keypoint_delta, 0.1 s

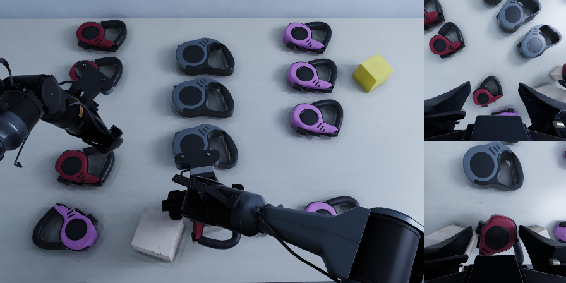R 5 773 204, 3 97 25, 100 -5 7, 98. L -216 704 336, 17 96 21, 80 -1 -61, 99. Camera 851, 2 92 40, 100 -2 0

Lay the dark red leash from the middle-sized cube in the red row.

R504453494495501499505501497 L500500500503500497496500503
